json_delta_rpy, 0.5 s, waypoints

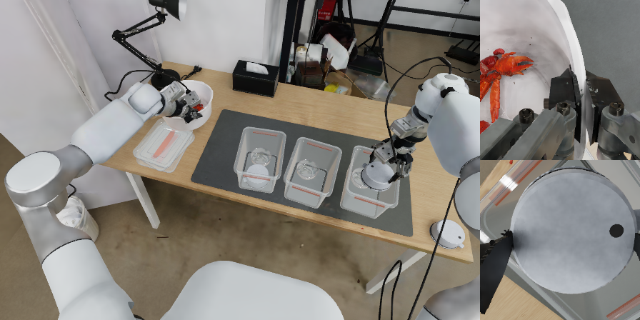R 608 -279 188, -6 6 -100, 74 67 -1, 80. L 742 360 139, 62 -26 -74, -64 -71 -28, 7. Camera 37 7 924, 56 16 -81, 26 -97 -1

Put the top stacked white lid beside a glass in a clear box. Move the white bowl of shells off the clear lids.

{"right": {"position": {"x": 3.5, "y": 4.7, "z": -0.5}, "rotation": {"roll": -0.3, "pitch": -0.4, "yaw": 1.0}, "grip": 0.39}, "left": {"position": {"x": 76.4, "y": -17.1, "z": -35.0}, "rotation": {"roll": -0.1, "pitch": -0.6, "yaw": 0.5}, "grip": 0.00}}
